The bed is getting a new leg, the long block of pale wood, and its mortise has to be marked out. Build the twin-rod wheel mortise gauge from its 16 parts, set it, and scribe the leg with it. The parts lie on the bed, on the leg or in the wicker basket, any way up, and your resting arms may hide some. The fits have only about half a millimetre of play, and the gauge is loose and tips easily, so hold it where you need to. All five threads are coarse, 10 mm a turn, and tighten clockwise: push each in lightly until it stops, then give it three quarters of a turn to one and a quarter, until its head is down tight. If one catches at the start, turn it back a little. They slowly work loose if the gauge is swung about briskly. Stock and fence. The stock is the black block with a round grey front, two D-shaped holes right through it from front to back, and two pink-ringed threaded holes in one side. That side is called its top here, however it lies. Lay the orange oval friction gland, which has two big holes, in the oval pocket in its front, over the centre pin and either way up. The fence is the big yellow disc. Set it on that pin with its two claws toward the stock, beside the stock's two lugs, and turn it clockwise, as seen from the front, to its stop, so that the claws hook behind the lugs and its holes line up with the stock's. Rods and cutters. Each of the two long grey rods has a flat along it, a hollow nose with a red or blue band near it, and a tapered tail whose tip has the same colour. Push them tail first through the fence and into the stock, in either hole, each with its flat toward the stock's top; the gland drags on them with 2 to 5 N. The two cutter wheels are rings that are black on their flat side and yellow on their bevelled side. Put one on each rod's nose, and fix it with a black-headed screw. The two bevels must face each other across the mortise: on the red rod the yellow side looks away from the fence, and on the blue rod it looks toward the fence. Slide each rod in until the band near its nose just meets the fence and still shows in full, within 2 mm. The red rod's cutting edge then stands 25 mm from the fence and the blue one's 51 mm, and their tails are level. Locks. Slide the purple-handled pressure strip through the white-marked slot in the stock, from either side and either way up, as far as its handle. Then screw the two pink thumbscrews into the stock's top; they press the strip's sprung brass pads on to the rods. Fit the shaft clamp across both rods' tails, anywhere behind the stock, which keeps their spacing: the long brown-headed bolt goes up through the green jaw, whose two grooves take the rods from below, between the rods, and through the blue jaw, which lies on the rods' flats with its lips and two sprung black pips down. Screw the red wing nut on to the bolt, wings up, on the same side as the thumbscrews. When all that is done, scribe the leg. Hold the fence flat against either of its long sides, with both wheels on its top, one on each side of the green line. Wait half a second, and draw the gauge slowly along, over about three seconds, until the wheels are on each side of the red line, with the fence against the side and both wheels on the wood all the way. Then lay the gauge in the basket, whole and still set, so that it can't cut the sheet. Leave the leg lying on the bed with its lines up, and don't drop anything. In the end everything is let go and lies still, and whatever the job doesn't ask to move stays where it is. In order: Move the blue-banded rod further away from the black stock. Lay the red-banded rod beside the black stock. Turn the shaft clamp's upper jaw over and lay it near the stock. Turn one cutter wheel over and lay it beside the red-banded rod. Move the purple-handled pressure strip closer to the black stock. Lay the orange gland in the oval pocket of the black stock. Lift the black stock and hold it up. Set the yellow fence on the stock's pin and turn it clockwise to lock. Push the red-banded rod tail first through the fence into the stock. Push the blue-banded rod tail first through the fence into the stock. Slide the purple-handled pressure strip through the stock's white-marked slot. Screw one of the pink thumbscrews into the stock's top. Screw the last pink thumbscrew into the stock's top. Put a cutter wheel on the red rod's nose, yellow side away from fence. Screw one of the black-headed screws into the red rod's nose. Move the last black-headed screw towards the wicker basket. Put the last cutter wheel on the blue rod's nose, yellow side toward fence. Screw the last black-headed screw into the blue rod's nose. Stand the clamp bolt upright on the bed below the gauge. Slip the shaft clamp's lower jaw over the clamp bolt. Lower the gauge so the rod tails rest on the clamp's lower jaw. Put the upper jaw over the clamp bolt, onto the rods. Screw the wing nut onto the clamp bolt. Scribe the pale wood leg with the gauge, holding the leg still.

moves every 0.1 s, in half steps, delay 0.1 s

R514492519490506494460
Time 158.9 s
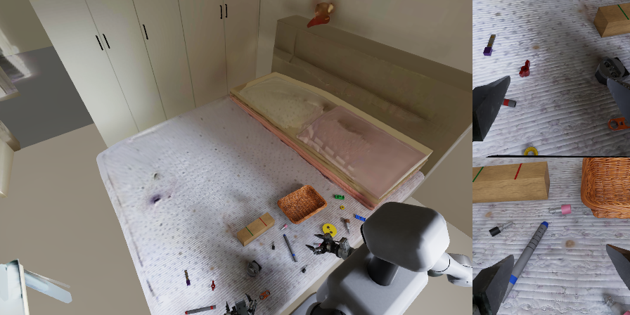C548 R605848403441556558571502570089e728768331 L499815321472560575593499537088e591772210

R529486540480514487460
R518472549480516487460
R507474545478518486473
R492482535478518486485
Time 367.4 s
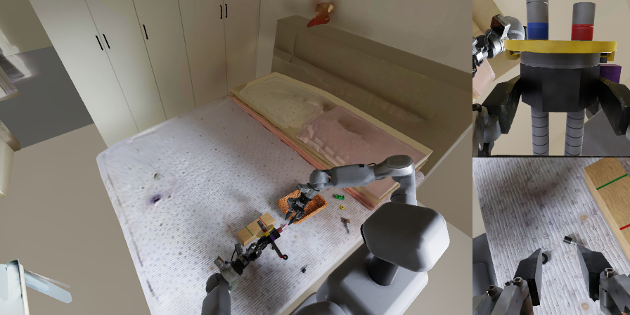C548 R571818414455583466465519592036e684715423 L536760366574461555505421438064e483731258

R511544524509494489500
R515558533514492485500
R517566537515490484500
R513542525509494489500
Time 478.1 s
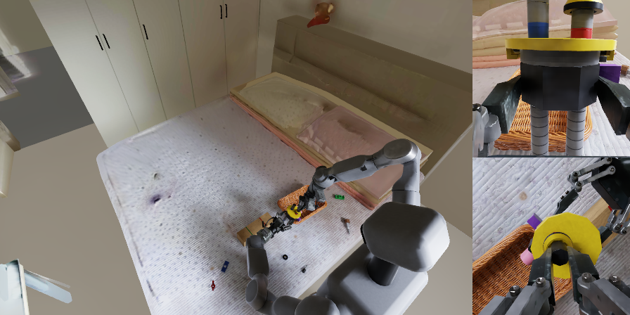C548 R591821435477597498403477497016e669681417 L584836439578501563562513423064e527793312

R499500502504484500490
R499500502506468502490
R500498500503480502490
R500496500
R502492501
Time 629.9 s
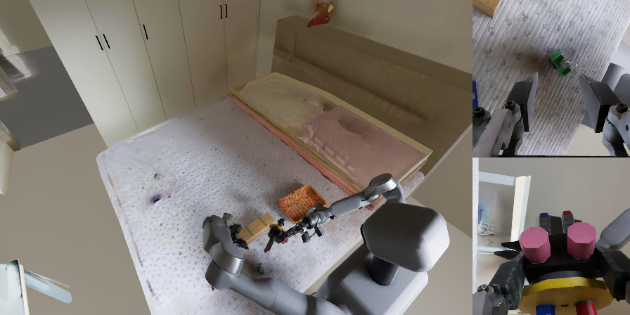C548 R553801381414492449522405478064e684745420 L511823380547588507583459461040e490697310

R509514494483508489490e519512488 L463552495497498517500e511504528
R510516495481508488490 L461562490495500518500e511508531
R507510493486504491490 L471542489496500514500
R507514493486504491490 L472540492497500512500
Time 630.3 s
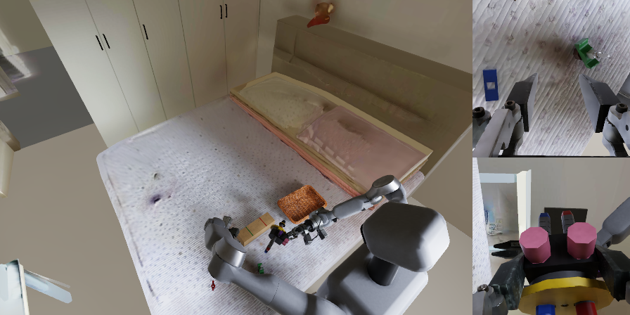C548 R554803381411492454515402488064e687746419 L504832379537593505587467462040e492698315

R507516493483506489490 L465550495498500518500
R511520490481506485490 L461562490497502519500
R508514491486504491490 L478540491497502512500
R508514491486504491490 L475540491497502512500e512512526
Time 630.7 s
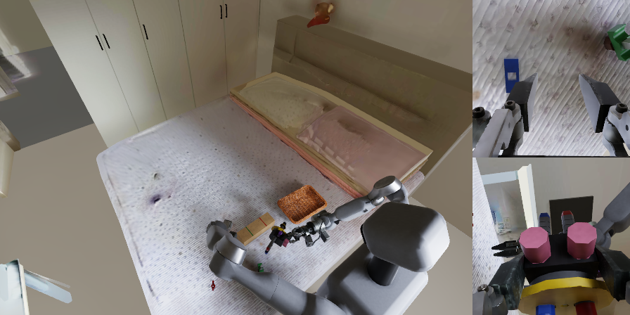C548 R555806381409494460506400499064e689746418 L497843378525597503590478462040e493702318

R507518493481506488490 L464552494498502518500e513518532
R511520490481506485490 L460562489496502521500
R509514489489504491490 L476542489497500512500
R508512491488504493490 L475540494498502511500
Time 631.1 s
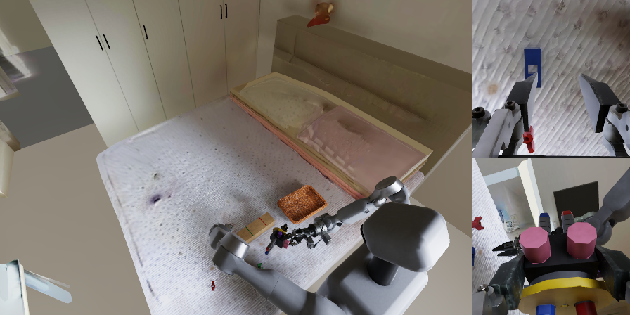C548 R556809380407497464499401511064e691747417 L490853377513599501591489461040e494707324

R507518493481506488490 L461550494498504518500
R511522490480506487490 L461562490497504519500
R509514489486504491490 L477542492497502512500
R509520489481506488490e516508489 L490516494
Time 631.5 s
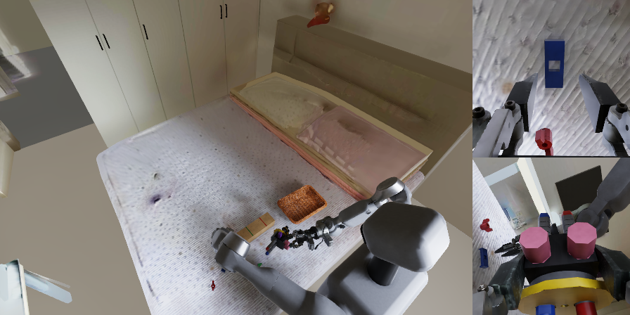C548 R557811380405500469493403522064e692747416 L484863376502600500591499459040e496712327

R512528489473510483490 L494500501
R516532486470510481490
R514530485470510481490
R513534487470510481490
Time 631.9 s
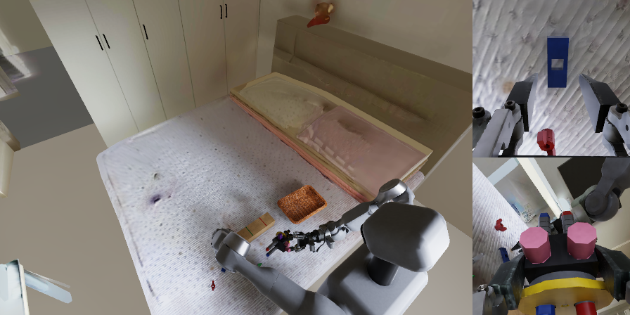C548 R559817380403507477484410541064e695748414 L483864376500600500591500459040e496714328

R515536484470510481490
R515536484470510481490
R515536484468510480490
R514536485468510480490
